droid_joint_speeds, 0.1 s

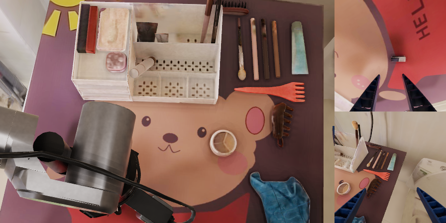R joints 18 -23 -33 -143 124 -71 71, 339 -320 170, 78 20 -59, 27 -96 4, 101. L joints -87 45 -94 -121 -107 -71 -68, 258 97 43, 1 5 -100, -86 51 1, 43. Camera 159 -6 802, 30 0 -95, 0 -100 0

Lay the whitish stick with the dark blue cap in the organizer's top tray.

[0.00, 0.00, 0.00, 0.00, 0.00, 0.00, 0.00, 0.00, 0.13, -0.04, 0.03, -0.13, -0.16, -0.04, -0.16, 0.59]
